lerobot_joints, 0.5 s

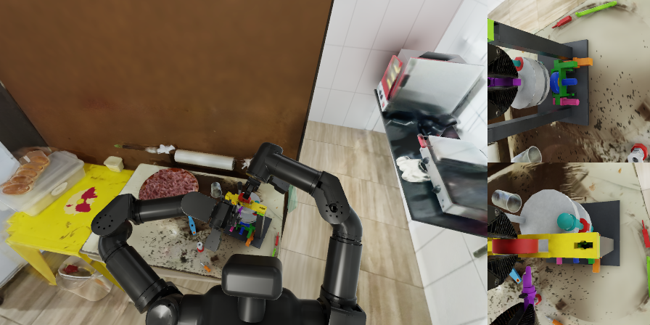R joints -134 -9 112 -74 81 -70 -34, 483 20 344, 9 25 -97, -93 38 2, 18. L joints 65 130 84 -128 -19 -30 -70, 391 66 294, 44 -19 -88, 39 92 0, 9. Camera -121 26 1207, 68 1 -73, 4 -100 2
{"right_j1.pos": -133.6, "right_j2.pos": -8.5, "right_j3.pos": 112.1, "right_j4.pos": -73.5, "right_j5.pos": 81.0, "right_j6.pos": -70.2, "right_j7.pos": -33.8, "right_grip.pos": 17, "left_j1.pos": 65.5, "left_j2.pos": 129.6, "left_j3.pos": 83.6, "left_j4.pos": -128.4, "left_j5.pos": -19.3, "left_j6.pos": -30.5, "left_j7.pos": -70.4, "left_grip.pos": 9}

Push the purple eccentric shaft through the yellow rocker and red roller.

{"right_j1.pos": -131.8, "right_j2.pos": -9.3, "right_j3.pos": 111.9, "right_j4.pos": -75.0, "right_j5.pos": 79.4, "right_j6.pos": -69.2, "right_j7.pos": -30.4, "right_grip.pos": 0, "left_j1.pos": 65.5, "left_j2.pos": 129.6, "left_j3.pos": 83.6, "left_j4.pos": -128.4, "left_j5.pos": -19.3, "left_j6.pos": -30.5, "left_j7.pos": -70.4, "left_grip.pos": 0}
